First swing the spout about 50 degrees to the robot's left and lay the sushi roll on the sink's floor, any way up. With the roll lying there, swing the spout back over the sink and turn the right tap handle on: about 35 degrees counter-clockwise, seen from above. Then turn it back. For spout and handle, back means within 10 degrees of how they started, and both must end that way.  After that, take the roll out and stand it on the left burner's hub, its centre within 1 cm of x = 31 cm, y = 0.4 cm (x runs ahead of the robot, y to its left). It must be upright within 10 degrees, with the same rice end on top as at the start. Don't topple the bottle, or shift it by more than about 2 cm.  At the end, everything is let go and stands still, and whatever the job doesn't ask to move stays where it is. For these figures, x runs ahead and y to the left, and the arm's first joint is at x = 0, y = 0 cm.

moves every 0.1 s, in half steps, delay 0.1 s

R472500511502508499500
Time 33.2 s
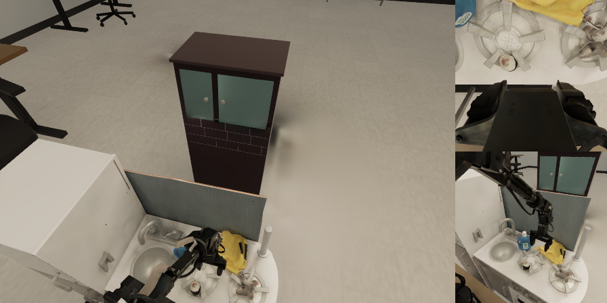C546 R490689305495598479403500525052

R446500524507516498500
R443500526507512498500
R435500526507510498500
R428500528509516498500
R421498532509516498500
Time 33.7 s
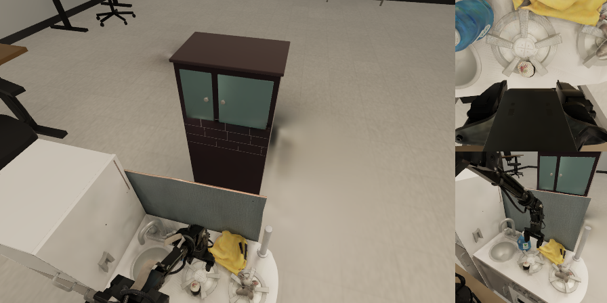C546 R478690311496599484408503539052

R444498522506508500500
R445498520507508498500
R434498527509516498500
R421496530509514498500
R440496523506508500500
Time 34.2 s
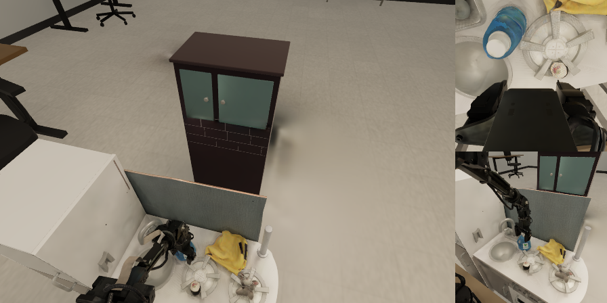C546 R464690316498599489414504551052

R442498521506508500500
R435498532511516499500
R433498531511512499500
R432498529507512498500
R433502531507514498500
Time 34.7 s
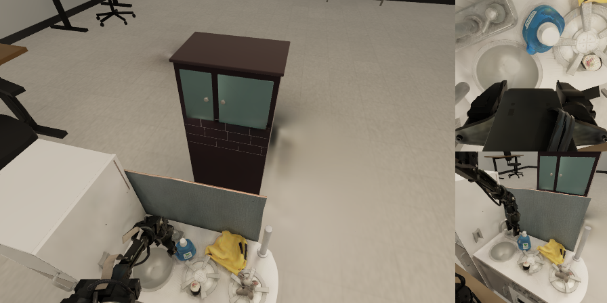C546 R451689322499600496422502562052

R434502529507516498500
R435502524505520497500
R443502517502526499500
R451502513500530500500
R469502508500516500500
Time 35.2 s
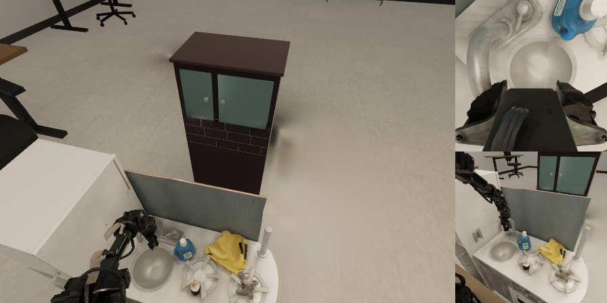C546 R438689329500600501440499580052

R475500510500514500500
R474500511500524500500
R474502511500520500500
R482500505498510499500
R484500506498508499500
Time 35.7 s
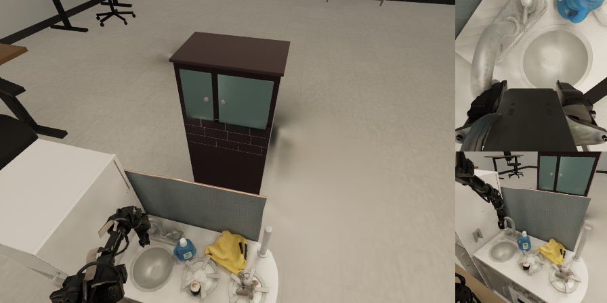C546 R433689331500600501452499588052

R485500508500512500500
R485502510500512500500
R485500508498512499500
R485500508498514499500
R488502505500508500500
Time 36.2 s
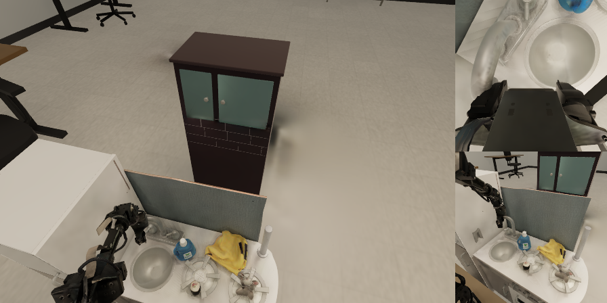C546 R431689333500600500464500593052

R491502502
R494502500
R496500501
R496500501
R496500501
R496500501
hold
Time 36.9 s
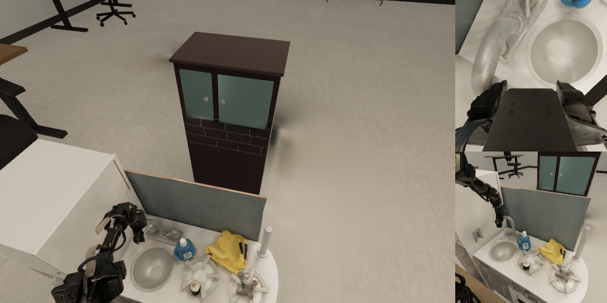C546 R430689334500600501464499593052

hold
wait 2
R522508481500486500500
R546514463500474500500
R540508469498482499500
R545504473500484500500
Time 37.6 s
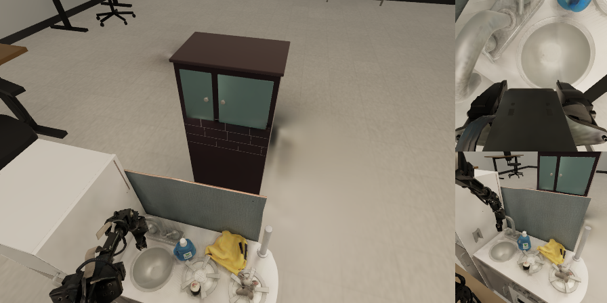C546 R433692328501600498453502588052

R558508464502472501500
R551508466500480500500
R554506469501484502500
R558510462501474502500
R551508466500482500500
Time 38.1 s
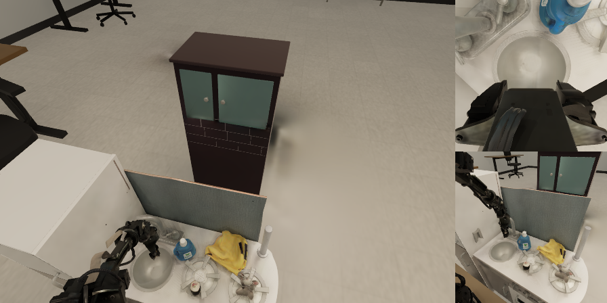C546 R444695320501600499432502573052

R552508469502482501500
R556512462501474502500
R549510464499484502500
R553508465502484501500
R557510460502474501500
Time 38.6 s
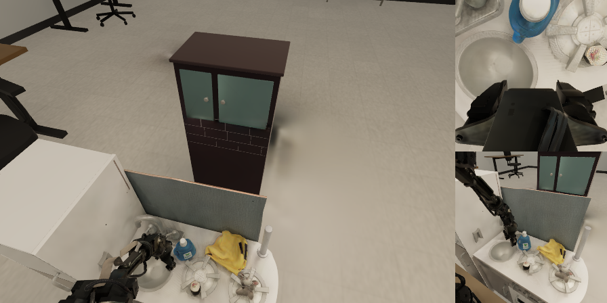C546 R454699312501600499417501555052

R549508464500484500500
R551508466502484501500
R557512460502474501500
R550510462499484502500
R546512469499488502500
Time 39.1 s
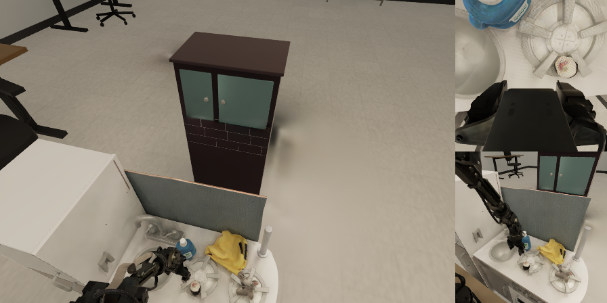C546 R466702303501600498407502535052

R542514474502482501500
R540516474502486501500
R528512481499494502500
R522514489
R516518494
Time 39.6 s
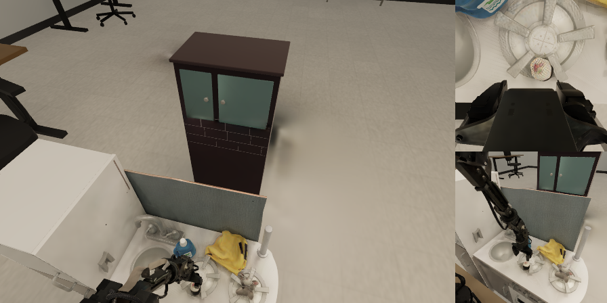C546 R473704300501600500403501522052

R515518498
R515516498
R514514502
R514512502
R513512504
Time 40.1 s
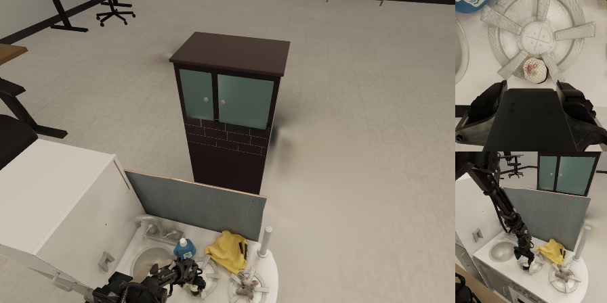C546 R475708299501600498403501522052

R514510502
R510506501
R508502502
R506500502
R506500502
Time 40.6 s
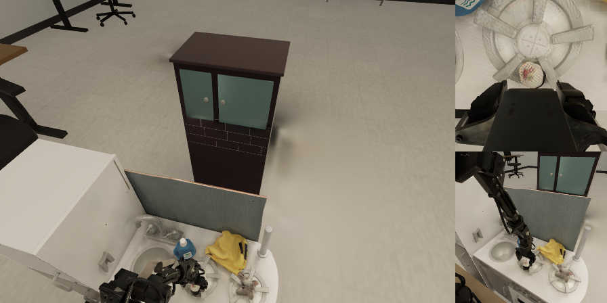C546 R476710299501600498403501523052

R506500502
R506500500
R504500499
hold
hold
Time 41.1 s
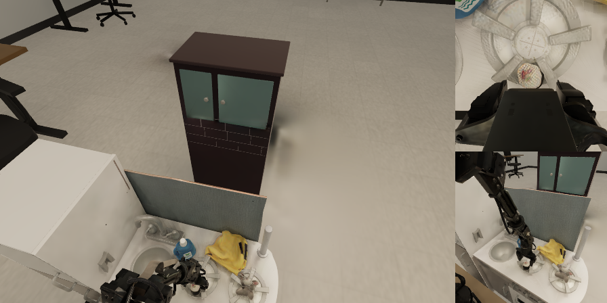C546 R477710300500600499403501524052

hold
R500506500500498500500
R500512500500494500500
R500514500500494500500
R500516500500494500500
R499514502500494500500
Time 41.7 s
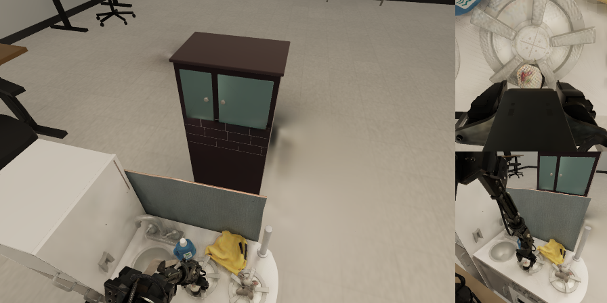C546 R477712299500600499402501519052

R499514502500494500500
R499514502
R499514502502496501500
R499512502
R500512500500498500500
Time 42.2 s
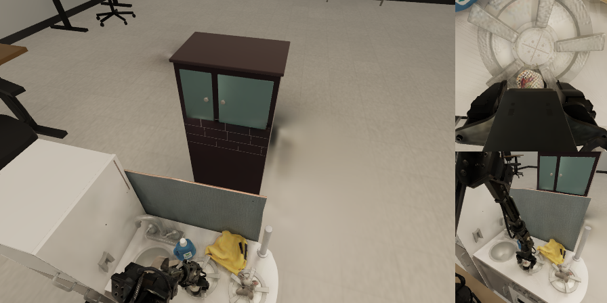C546 R476716299500600500401500515052

R500510500
R499510502
R499510502
R500500500
hold
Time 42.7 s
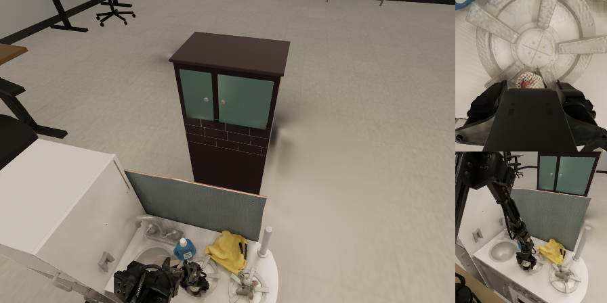C546 R477717300500600500401500514052

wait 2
R500502500500500500460
R499502502500500500460
R500502500500500500462
R498500499500500500478
R498500499500498500478
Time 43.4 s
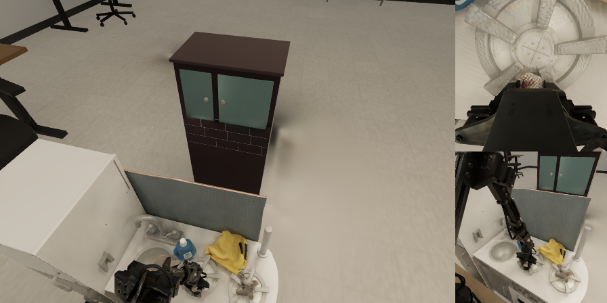C546 R477717300500600500401500515023

R498500499500500500478
R500478500
R500456500
R499448498
R501444504
R501466498
R499486498
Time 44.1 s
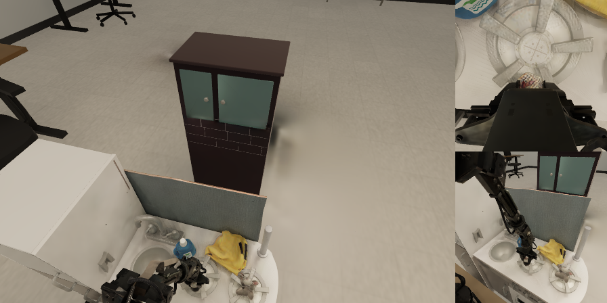C546 R477708302500600502401500515023

R498496493
R500496494
R498496493
R498496493
R499496496
hold
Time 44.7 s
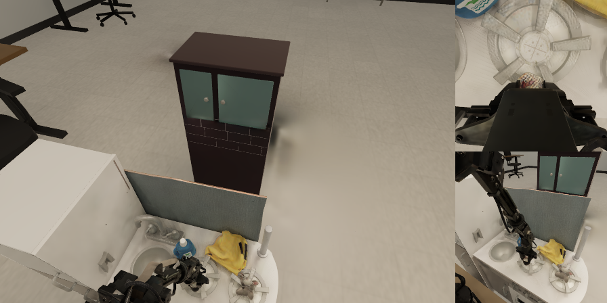C546 R477708301500600501401500515022

hold
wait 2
R472500511
R446502524
R449502525
R443504528500492500490
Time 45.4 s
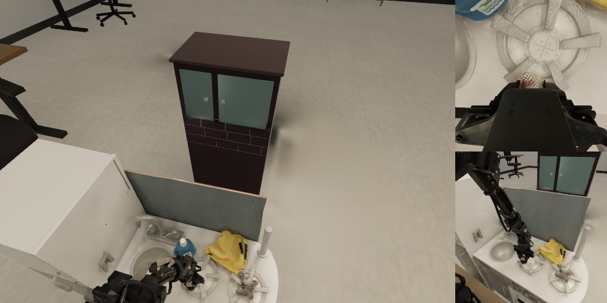C546 R470708302500600500402500517022

R435504534
R425504537502494501490
R424508535500492500490
R424508535
R424510535
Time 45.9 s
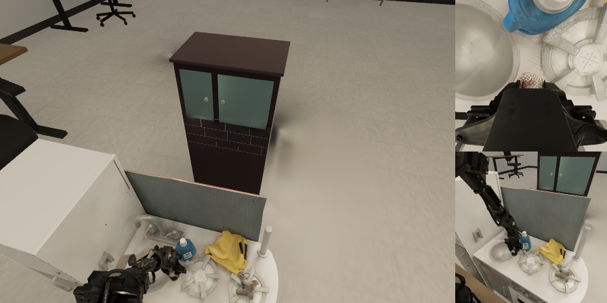C546 R455708310500600501402500518022

R427522532
R432534529
R435540526
R449554519
R465562513
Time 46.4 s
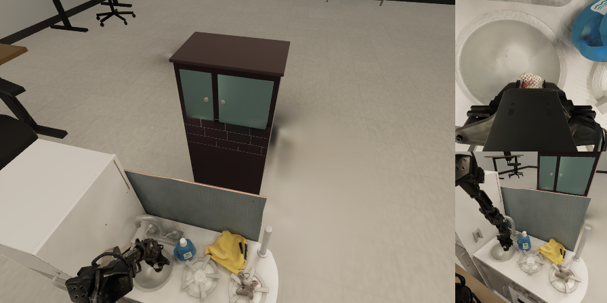C546 R440715317500600500401500516022

R476560506
R481548509
R485530508
R490526508
R492526508
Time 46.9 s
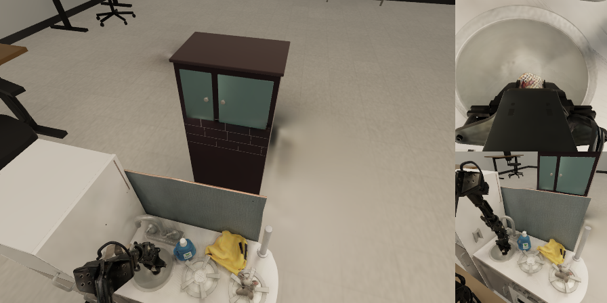C546 R438725317500600499401501516022

R492526506
R493522504
R494520507
R494518507
R492520506
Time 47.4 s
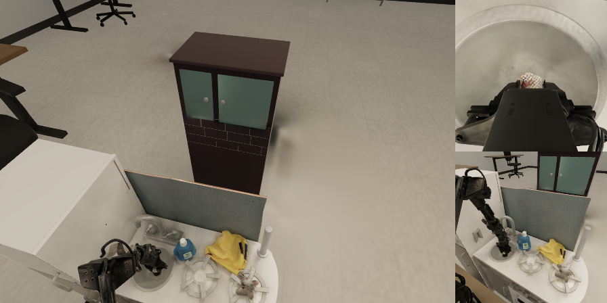C546 R438729317500600499401501516023

R492518506
R495512505
R494506507
R494504507
R494504507
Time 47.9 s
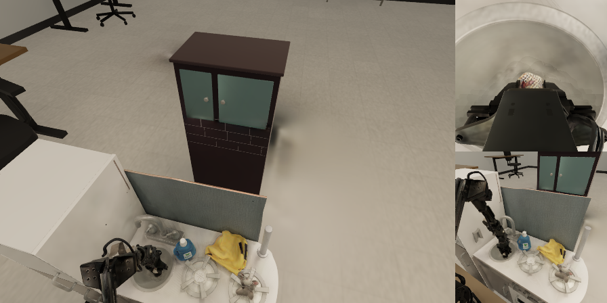C546 R438731317501600498401501516023

R494504507
R495506505
R495502505
R496502501
hold
hold
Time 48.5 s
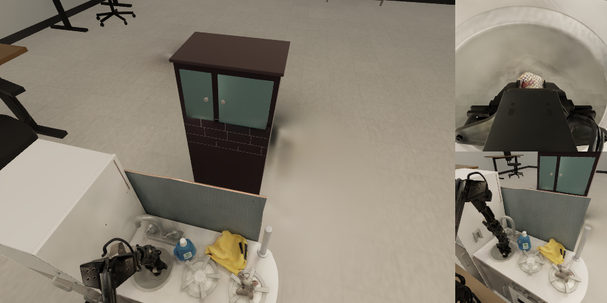C546 R437731318500600500401500515023

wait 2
R500500500500500500529
R499498502500500500529
R500498500500500500523
R502498501500502500505
R502464499500506500500
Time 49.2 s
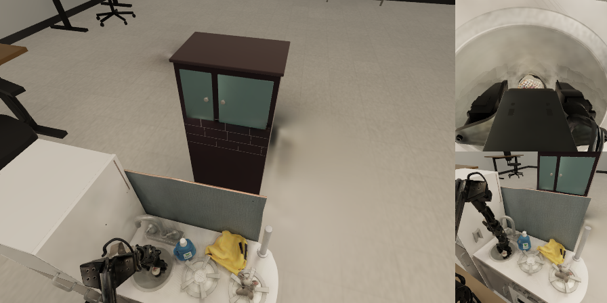C546 R437731318500600500401500515051

R505432497500508500500
R504416499500522500500
R504412501500534500500
R501416504500536500500
R497416510500538500500
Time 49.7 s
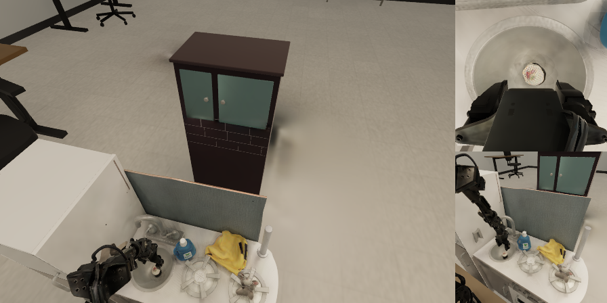C546 R436714319500600501407499538051

R493418517500536500500
R489420526500534500500
R485420533502534499500
R482418534502534499500
R483420531502534501500
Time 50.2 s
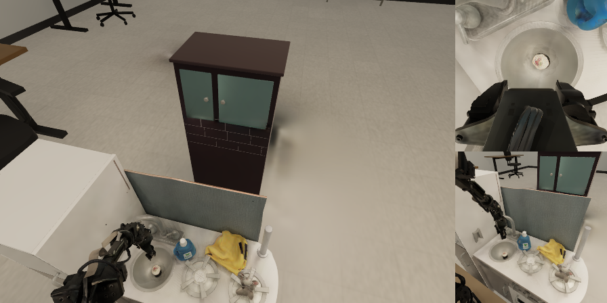C546 R434696324500600498426501568051

R485420531502534499500
R485430537502534499500
R483440545502534499500
R486460556500536500500
R487480563498534499500
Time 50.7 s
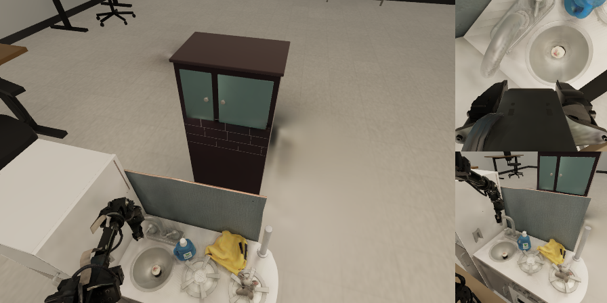C546 R429678336499600502453498588051

R494502538496520499500
R500522529497514497500
R499532535499520498500
R505552518499512498500
R513566491494500498500
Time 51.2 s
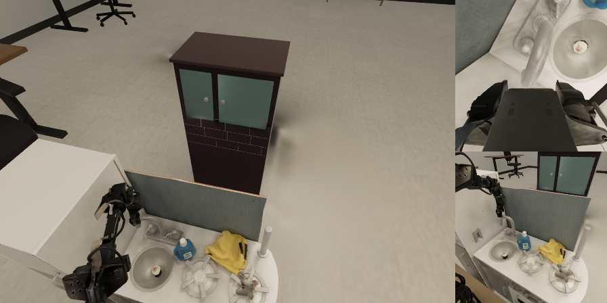C546 R426683346499600502468498595051

R522538473498494499500
R531516457497490497500
R530502450497478497500
R524488457502470501500
R525490463502474501500
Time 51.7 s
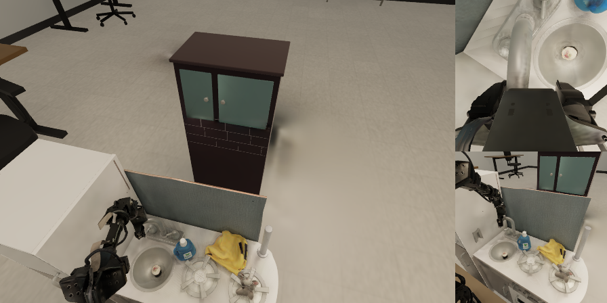C546 R429690336500600499453501588051

R526492472500480500500
R527494478500484500500
R526496482500486500500
R520496489500494500500
R514496495
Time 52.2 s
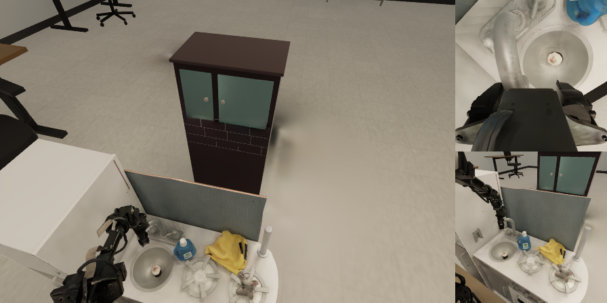C546 R432690331500600499440501580051

R510474503
R507452504
R505446505
R502448507
R503470503
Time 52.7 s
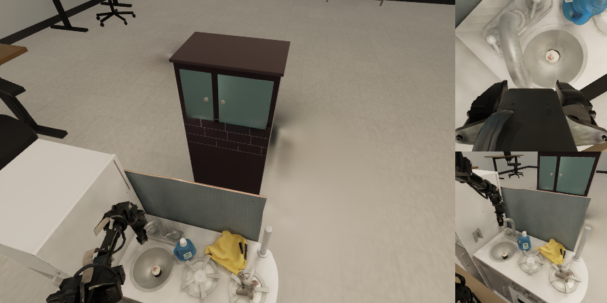C546 R432682331500600499440501580051

R506486502
R506492500
R507492498
R507494498
R507494498
R506496500
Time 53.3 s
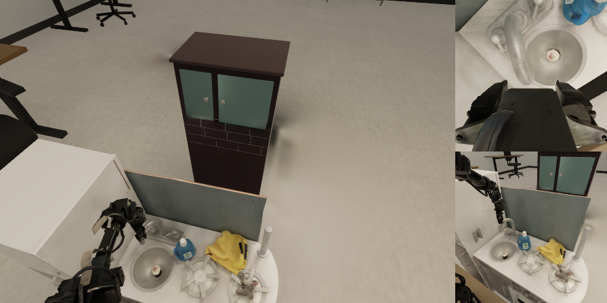C546 R432681332500600500440500580051

R506498500
R504498499
hold
hold
hold
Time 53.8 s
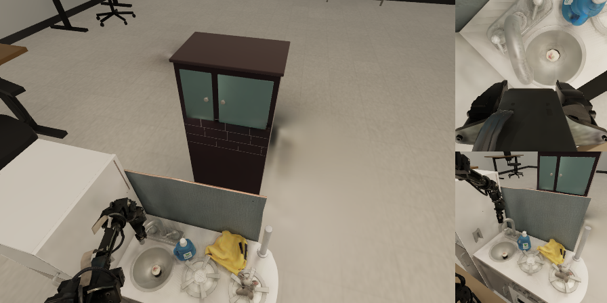C546 R432680332500600500440500580051

hold
R528500510495512496479
R557500518491522493479
R551504518495520495488
R555510517493522494500
R563510520490526491500
